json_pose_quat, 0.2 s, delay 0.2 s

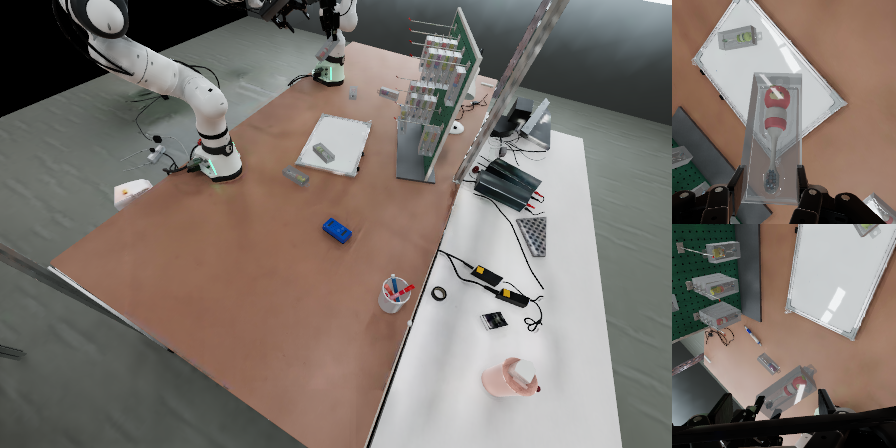R 155 -97 503, 36 58 -74, -71 -34 -62, 76. L 182 122 401, 31 -17 -94, -81 47 -35, 46. Camera 851 -1152 876, -24 55 -80, 88 47 6
{"right": {"position": [0.155, -0.097, 0.503], "rotation": [0.363, -0.820, 0.442, -0.022], "gripper": 0.076}, "left": {"position": [0.182, 0.122, 0.401], "rotation": [0.091, -0.492, 0.852, -0.154], "gripper": 0.046}}

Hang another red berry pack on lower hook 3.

{"right": {"position": [0.160, -0.072, 0.488], "rotation": [0.360, -0.798, 0.483, 0.006]}, "left": {"position": [0.168, 0.067, 0.415], "rotation": [0.138, -0.621, 0.741, -0.213], "gripper": 0.006}}
